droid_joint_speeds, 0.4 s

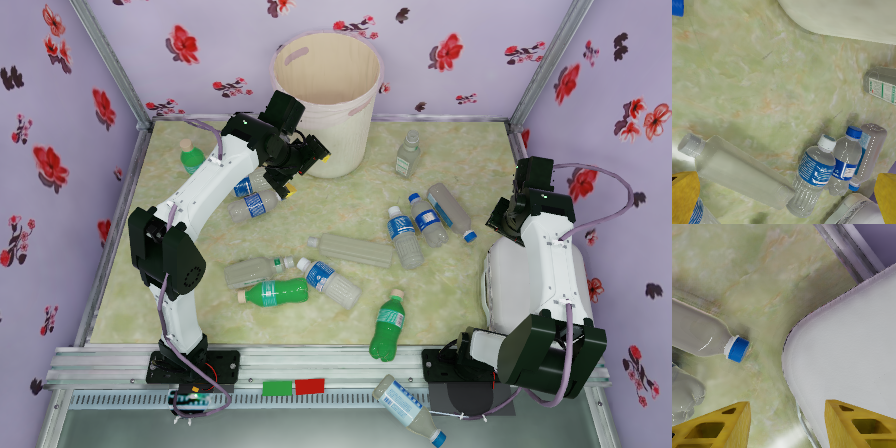R joints -13 70 63 -60 9 20, 260 -396 172, 34 -25 -91, -58 -81 1, 37. L joints -30 109 109 -63 10 -68, 383 54 208, 29 -37 -88, 52 -71 47, 88. Camera -165 0 946, 49 -1 -87, -1 -100 1

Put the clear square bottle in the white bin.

[0.00, 0.00, 0.00, 0.00, 0.00, 0.00, 0.61, 0.04, 0.02, -0.56, 0.06, 0.30, -0.95, 0.05]
